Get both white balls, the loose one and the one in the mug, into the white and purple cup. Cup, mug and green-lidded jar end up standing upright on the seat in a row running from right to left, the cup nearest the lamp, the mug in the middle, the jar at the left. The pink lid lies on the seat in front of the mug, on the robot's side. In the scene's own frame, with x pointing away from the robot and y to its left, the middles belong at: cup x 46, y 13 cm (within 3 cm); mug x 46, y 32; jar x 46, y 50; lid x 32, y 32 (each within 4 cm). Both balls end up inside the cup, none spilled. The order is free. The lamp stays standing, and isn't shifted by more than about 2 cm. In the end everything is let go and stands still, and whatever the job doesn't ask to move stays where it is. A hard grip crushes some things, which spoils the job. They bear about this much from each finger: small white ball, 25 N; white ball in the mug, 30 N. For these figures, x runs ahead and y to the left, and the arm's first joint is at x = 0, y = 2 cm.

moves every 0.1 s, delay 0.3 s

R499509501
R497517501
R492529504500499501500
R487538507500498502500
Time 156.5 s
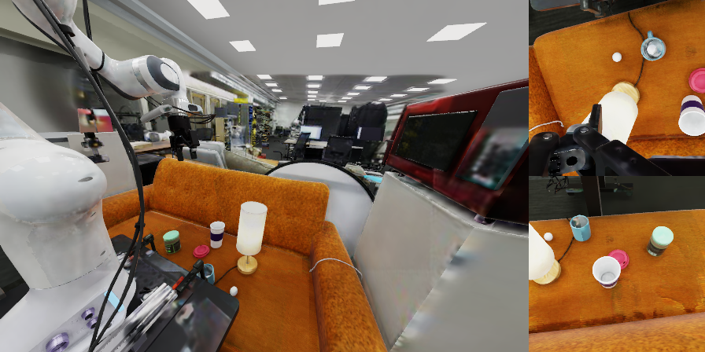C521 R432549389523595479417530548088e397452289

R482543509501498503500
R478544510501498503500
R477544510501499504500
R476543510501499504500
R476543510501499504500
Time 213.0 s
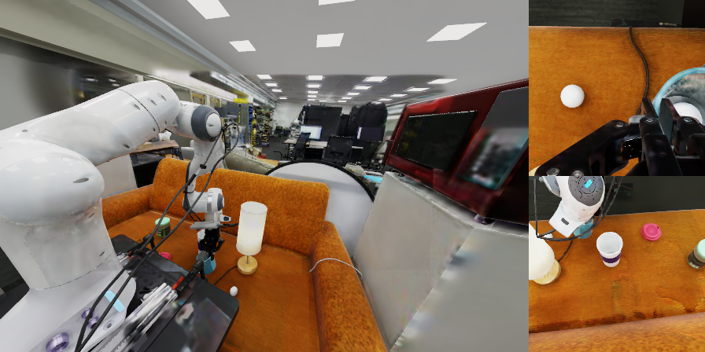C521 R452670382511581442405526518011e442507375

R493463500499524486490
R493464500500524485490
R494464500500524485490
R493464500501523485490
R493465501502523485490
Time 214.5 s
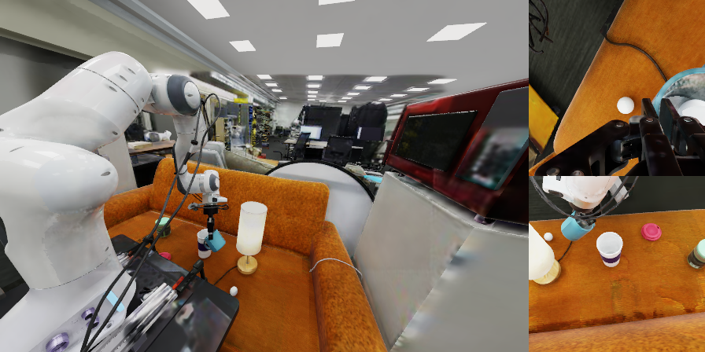C521 R449650396517584448484554582011e423491373

R488481507509519483490
R488483507509518485490
R490485503506514489490
R491487501505511491490
R493488500504510493490
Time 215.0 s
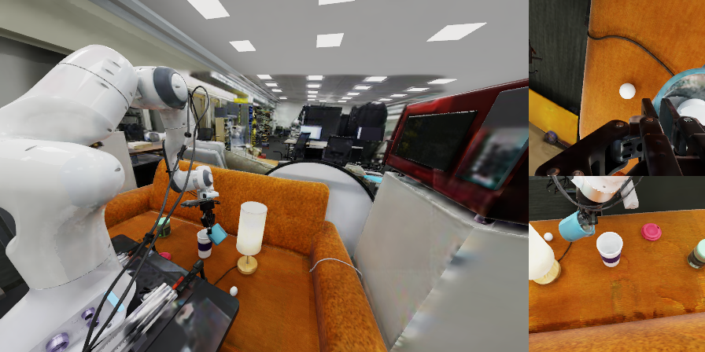C521 R446646402527585455515543589011e414488373

R494489499504509494490
R494491499503507496490
R493494499502505498490
R492496499501504499490
R494496497500503500490
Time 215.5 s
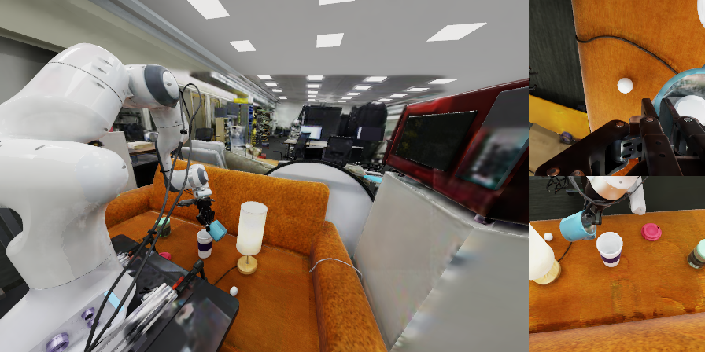C521 R444645405532584457528535589011e408488373

R496496496
R498496496
R499496496
R499496496
R498496496
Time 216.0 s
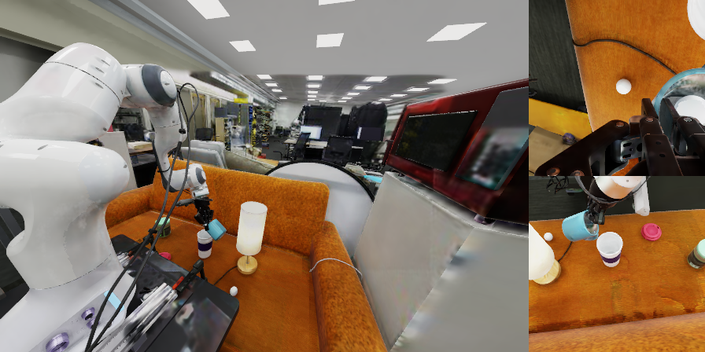C521 R442645406533585458531532590011e406488373

R498496496
R498496496
R499496496
R499496496
R499496497
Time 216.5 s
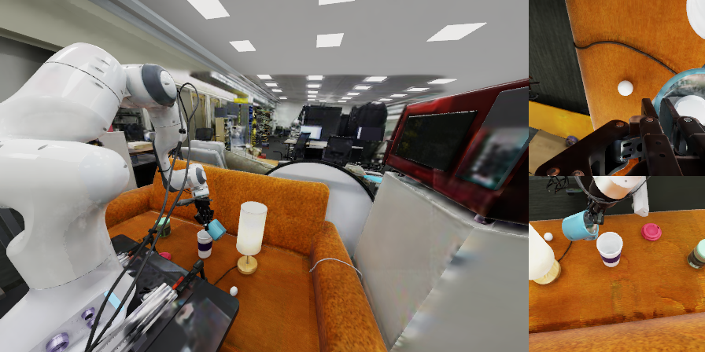C521 R442645405532585458533532589011e406488373

R499496498
R499496499
R500497500
hold
hold
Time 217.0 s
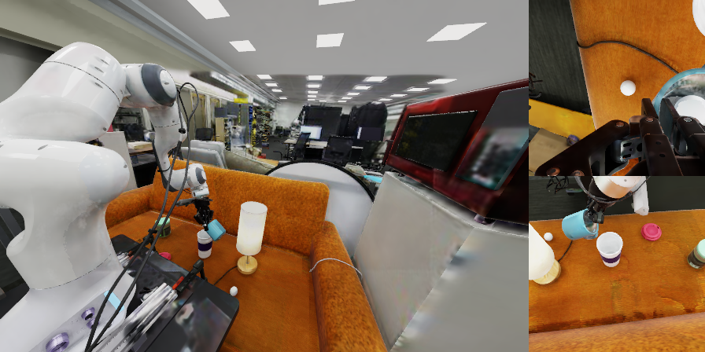C521 R441645405532584457532533589011e406488373

hold
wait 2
R498504503496501493490
R495506506492501487490
R492508511490500481490
R491512518489499477490
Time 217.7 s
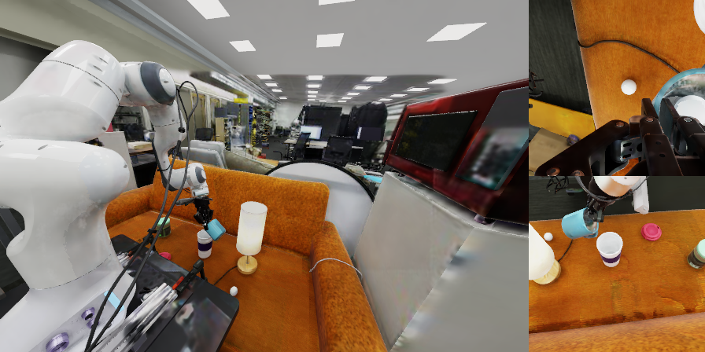C521 R441644404532584456533534588011e404488373

R493515520488499474490
R497517520488499473490
R500518520488499473490
R503518519488498473490
R504519518489498475490
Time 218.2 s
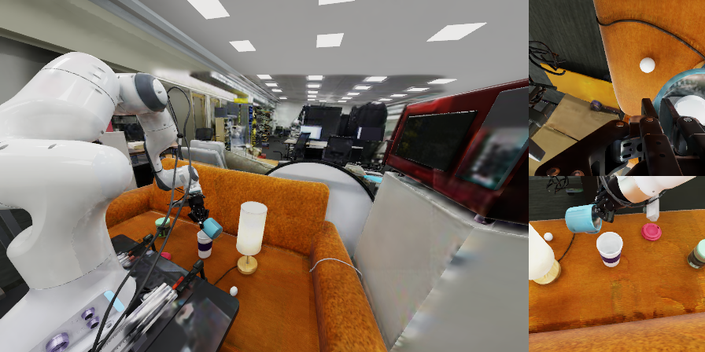C521 R435642404548567443542539582011e394498376

R505519518490498476490
R506518516494498482490
R506518515495498484490
R506517513495498484490
R506514512496498486490
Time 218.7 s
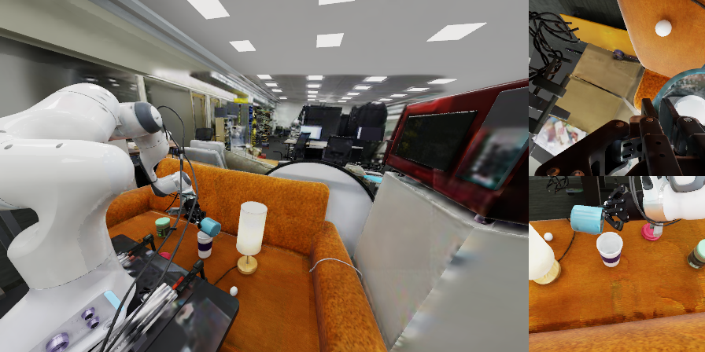C521 R433644407563543435551540576011e386517379

R504515512495497485490
R503515511495497484490
R504515510496497487490
R506515508498497490490
R507514507500497493490
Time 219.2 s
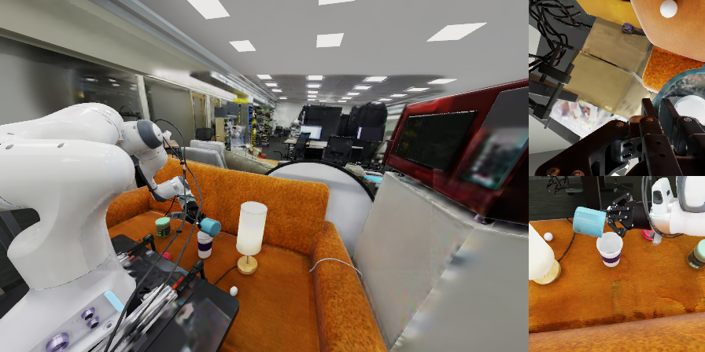C521 R432645409567530432557539573011e384531380

R508510506501498494490
R508508505501498495490
R507507504501498495490
R506507502501498496490
R504507501
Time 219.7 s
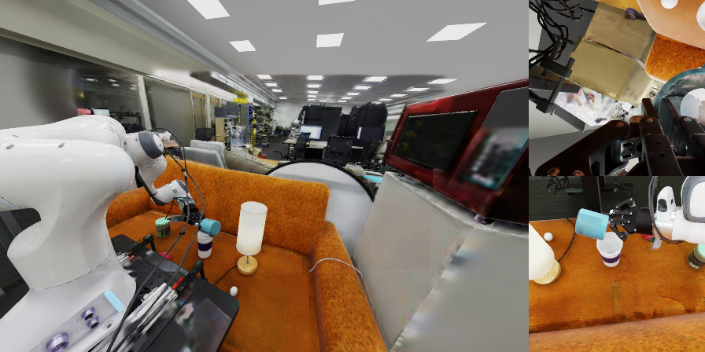C521 R432647410569525432558537573011e383540379

R503504500
hold
hold
R499498501
hold
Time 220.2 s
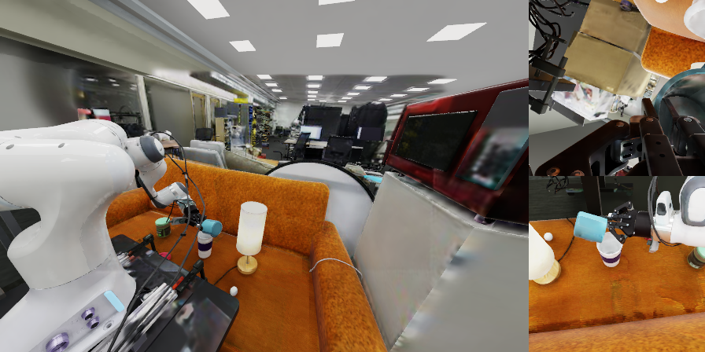C521 R433650411572522434557535574011e384543379

hold
hold
hold
R499499498
R499499498
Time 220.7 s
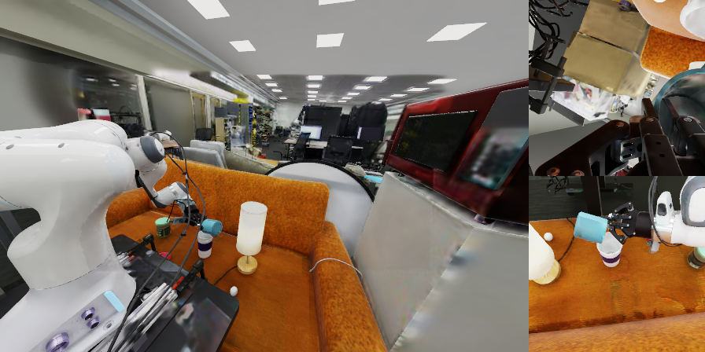C521 R434649411571523434558534574011e384542379

R499499498
R498492499500501502490
R496486500
R489479506500501509490
R481474511501502515490
R473472517502502522490
R468472520503503527490
R467478519504502530490
R467485516504502531490
R469495511504501531490
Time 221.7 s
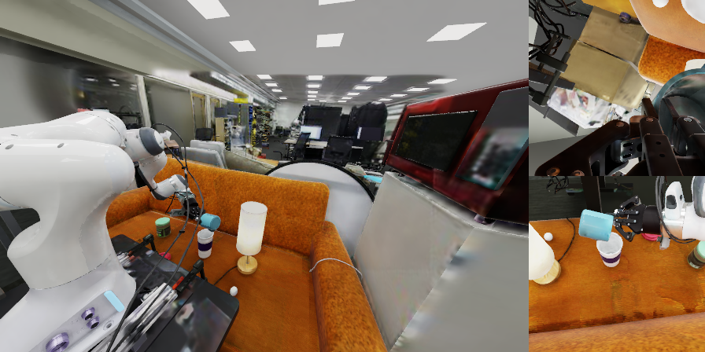C521 R428642417568532434554540574011e385534380

R470502508505500531490
R472509505505499531490
R472513504506498530490
R473516503507497530490
R473518502507497530490
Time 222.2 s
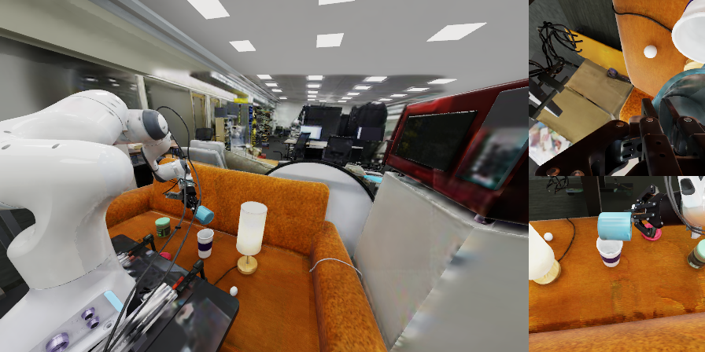C521 R417637425551557435538553576011e390517381

R474519501507496529490
R474520501508496529490
R475522502509495529490
R475523502509495529490
R476524501509495528490
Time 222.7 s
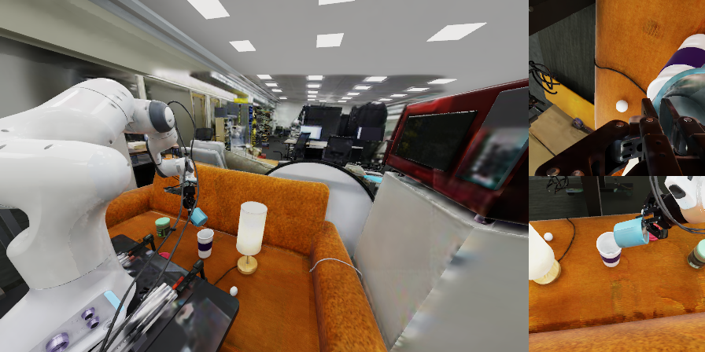C521 R407644429528577443512556582011e398509381

R477525501510495528490
R478526501510494528490
R479528501510494528490
R480530501510494528490
R481535502511494527490
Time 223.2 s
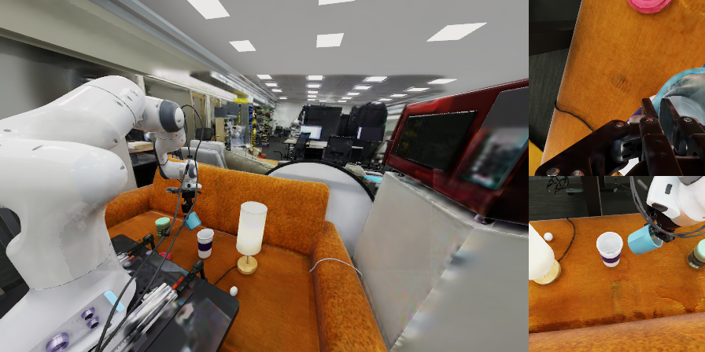C521 R399653431503588453487547587011e408507381

R483540501511495527490
R485544499511495527490
R486547498511495527490
R488549498511495526490
R491538501508498519490
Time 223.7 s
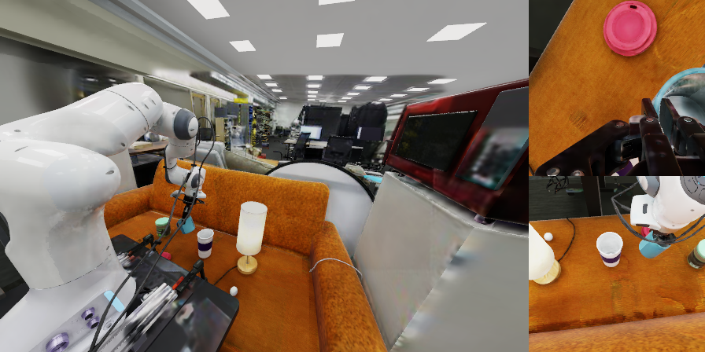C521 R393663431478590462466530589011e421512382

R492537504507499516490
R491534507506500513490
R490532508506500512490
R492531507505501509490
R494529506504502506490
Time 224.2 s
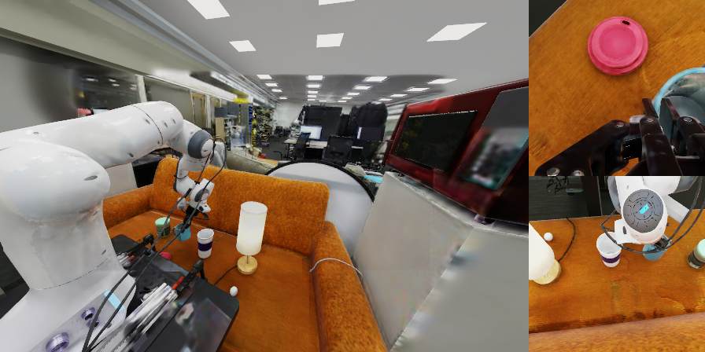C521 R391675428459585466454513588011e433523382

R495526505503502504490
R496522505502502503490
R496520505502502502490
R497519504502502502490
R497520503501502502490
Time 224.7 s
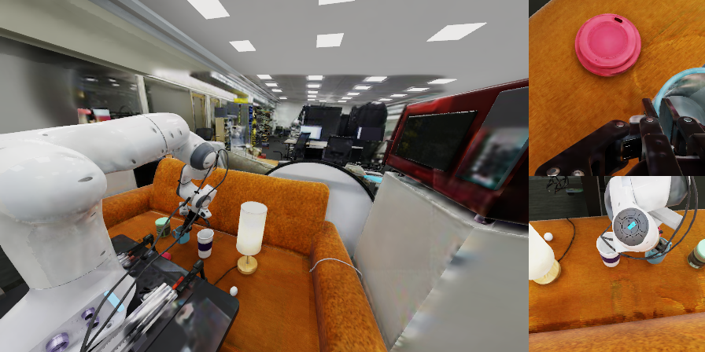C521 R390682429454583468452508588011e436531381

R497521502
R497519501
R497516500
R497514500
R497511500
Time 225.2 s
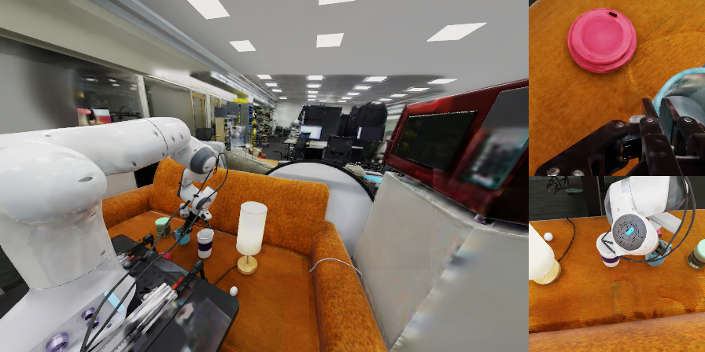C521 R390685430453583469453506588011e436535381

R498511500
R498510499
R498510499
R498508499
R499505500
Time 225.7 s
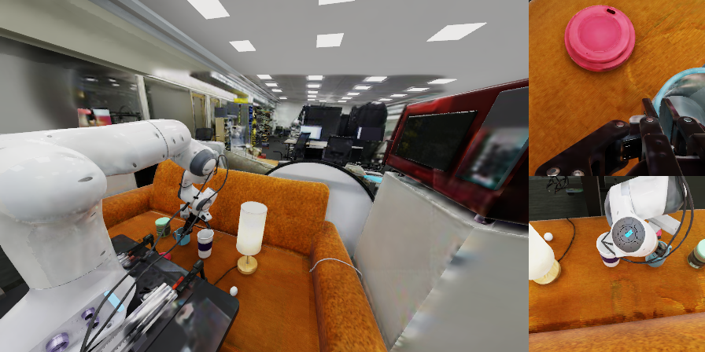C521 R390686430452582469453506588011e436537381

R501502501
R502500501
R503499501
R503500500
R502499499
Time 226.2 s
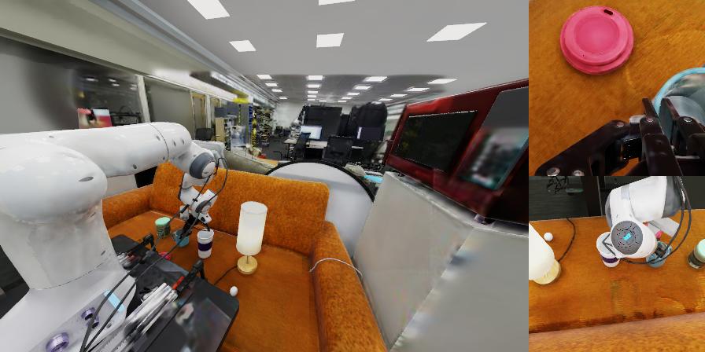C521 R389688430451582470454505589011e435539381

R501499499
R501498499
R500498499
R500498499
R500498498
R500498498500500499517
R500498498500500499517
R500498498500500500517
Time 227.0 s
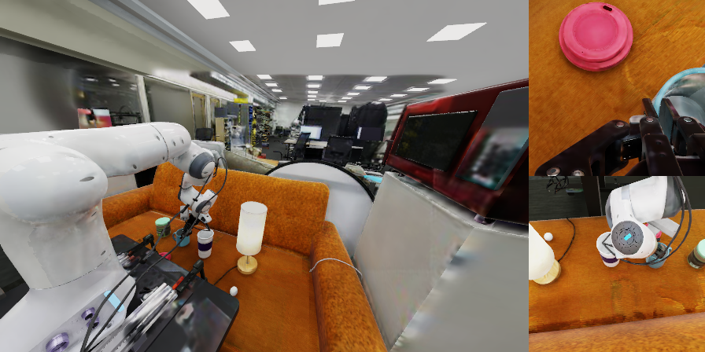C521 R389689430452582470454505589011e435539381

R501499497500500500508
R509489501
R516477505
R524464508501501500500
R529453507501501500500
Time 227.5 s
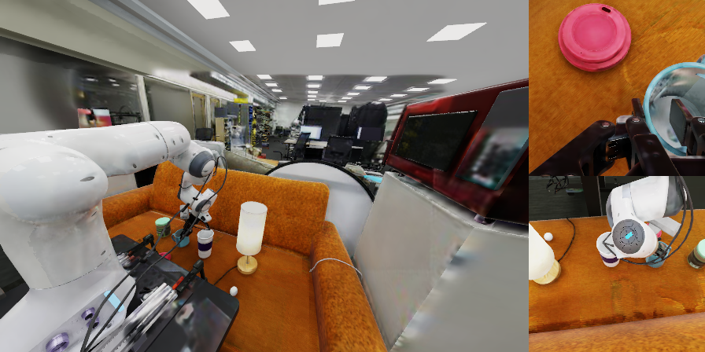C521 R389687431452582470454505588028e435537381

R534449493503501498500
R535449479504501497500
R532456467506502496500
R529463460508502495500
R527470457508502495500
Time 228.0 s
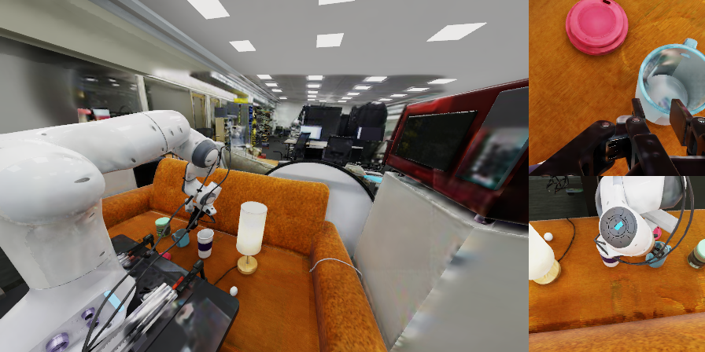C521 R398675435454585474455503589028e439526380

R526475458508502495500
R527480462508502495526
R529483465508502494526
R531487469508503494523e512472482
R532489471508503494513
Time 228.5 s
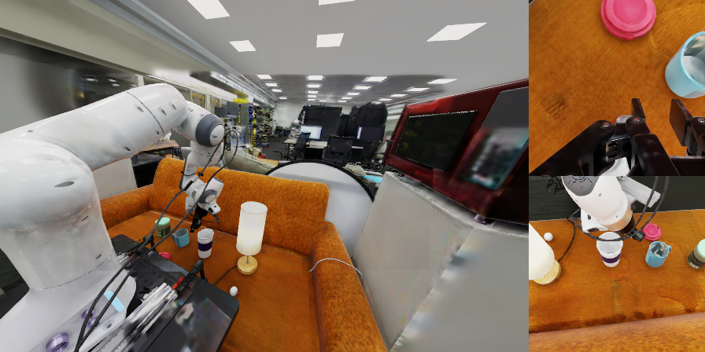C521 R412664421461591485459498591031e446507373

R533492474507503495500
R533493476507503495500
R533496479507503495500
R533498480507503495500
R533500481506503496500
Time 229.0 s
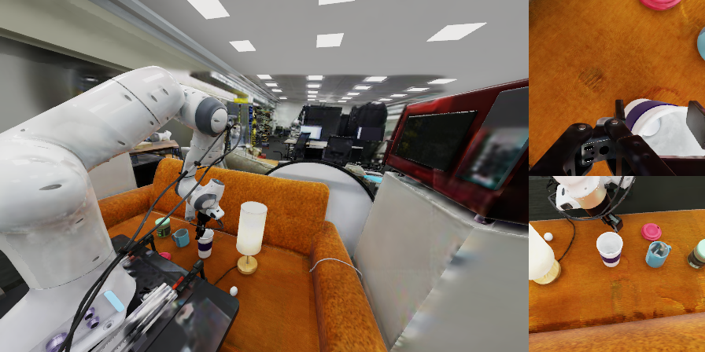C521 R426662409469595495464494593055e451498367

R533501483506502496500
R533502484506502496500
R533503484506501497500
R532505484505500497500
R532507485505499498500
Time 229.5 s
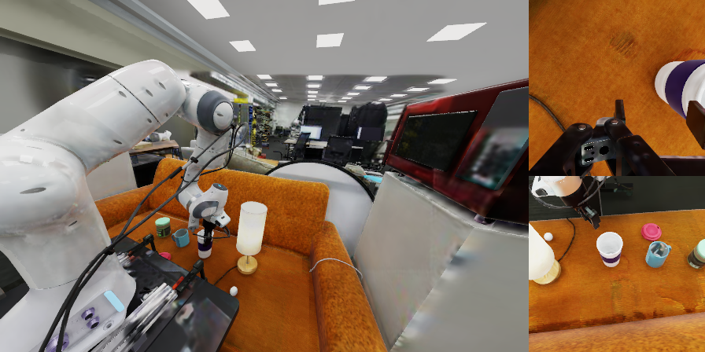C521 R442663399478597502469491595055e457496362

R531510486504498498500
R530512486503498499500
R530516486503497499500
R529518487502496500500
R529521487501495500500
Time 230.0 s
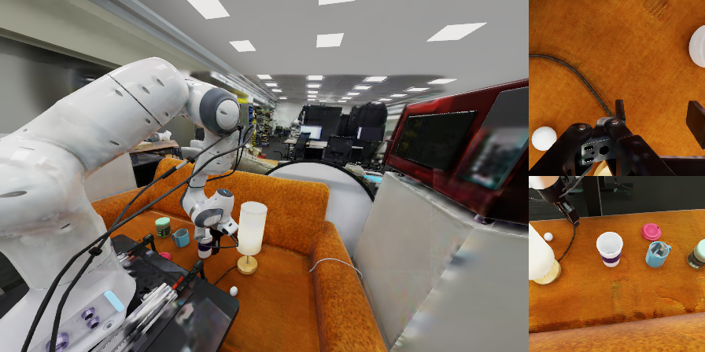C521 R455664390483598505471490595055e463497357

R530523488501494501500
R531526490499493501500
R531528490498492502500
R531531489497492503500
R531532489496491504500
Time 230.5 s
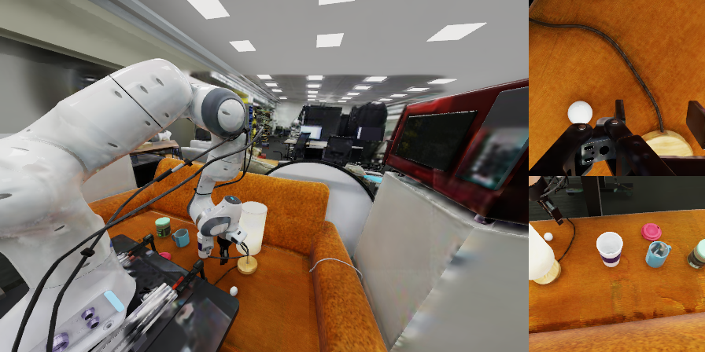C521 R469667379487599503467493594055e468499353

R530533488496491504500
R528533489497491504500
R521529494498493504500
R516529497498494504500
R513528499499494504500
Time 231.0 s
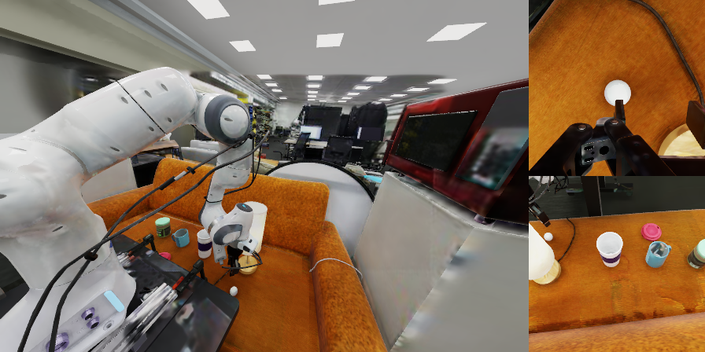C521 R482674370487599495461499592055e472504351

R511527500499494504500
R509525501499495503500
R505525503500496503500
R501524504500496503500
R499524506500496503500
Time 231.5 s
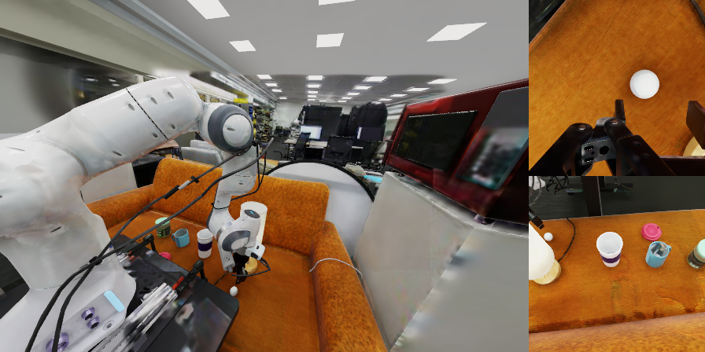C521 R488679366486599492457502590055e475508350

R498524506501496503500
R498524506501497503500
R498522506501497503500
R499519507501497503500
R499517508501497503500
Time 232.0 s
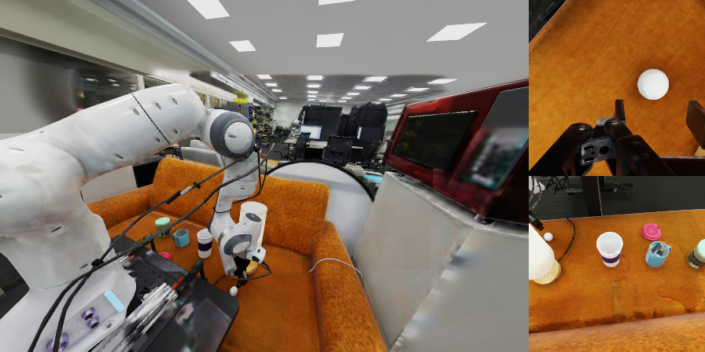C521 R488682365486599491456502590055e476512350

R499515508501497503500
R499514508501497503500
R498513507501497503500
R498512507501498502500
R498509506
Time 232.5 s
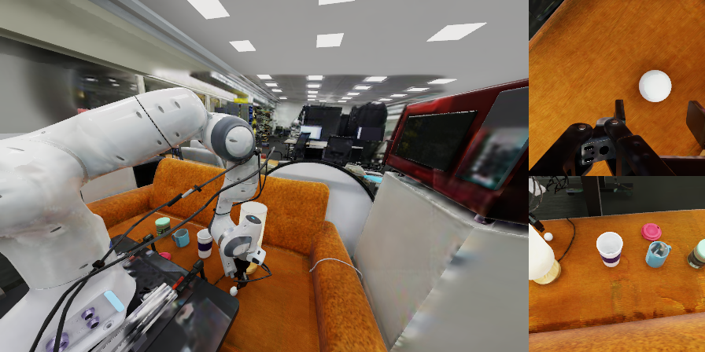C521 R488684365485598490456502590055e476514350

R498505505
R499501504
R500498502
R500497501
R499497499
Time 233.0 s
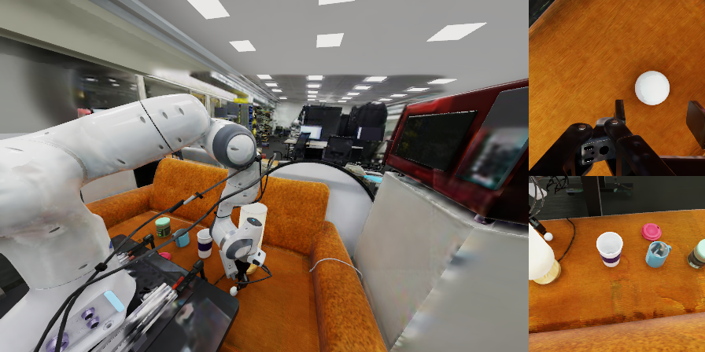C521 R488688367484598491454501589055e477518350

R499497499
R499497499
R499497499
R499497499
R499497499
R499497499
R496507498
R494516498
R493524498
R493529498
R497527501
R500527503
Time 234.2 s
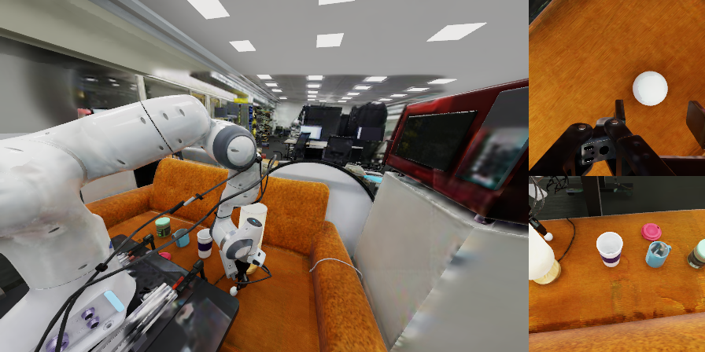C521 R487689366483598491454500589055e478519350

R502525504
R503524505
R503521505
R503521505
R503520504
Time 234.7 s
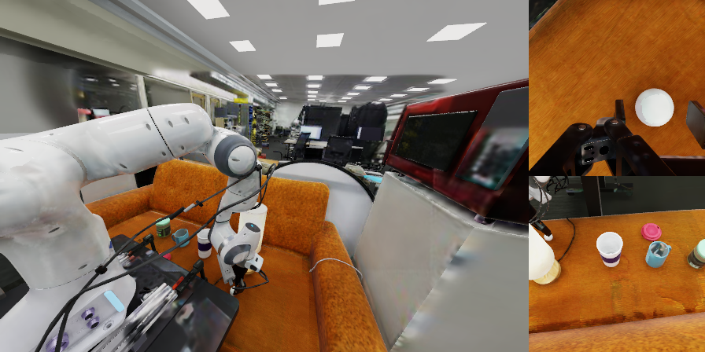C521 R484694365481598490454501589055e478524350

R503521504
R502521504
R503519504501500497500
R503516504501500497500
R504513504501500497500
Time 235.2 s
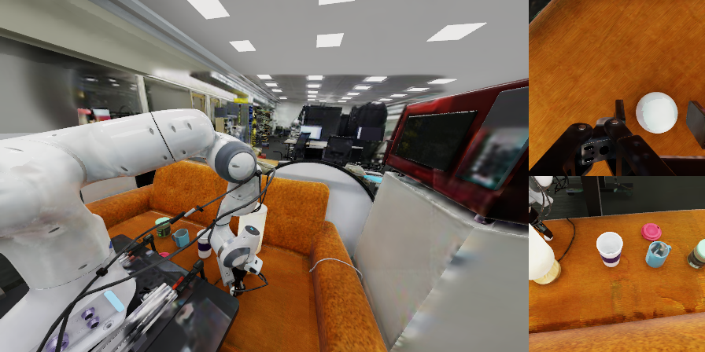C521 R484698365481598490454500589055e478527350

R504511504501500497500
R504511504501500497500
R503510504501500497500
R502510503
R502508501
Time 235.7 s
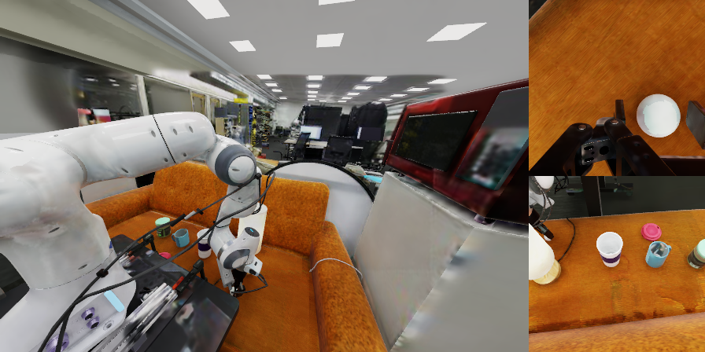C521 R484700365481598490454500589055e478529350

R502505500
R503501498
R503499498
R502498498
R501497499
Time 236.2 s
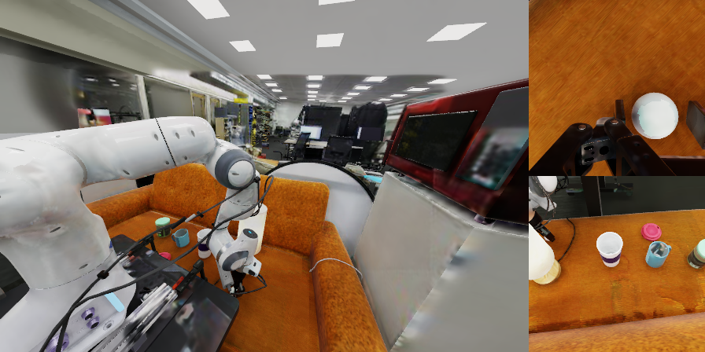C521 R484703366483598491454500589055e478532351

R499497499
R499497500
R499497500
R499497500
R499497500
R499497500
R499498500
R499498500
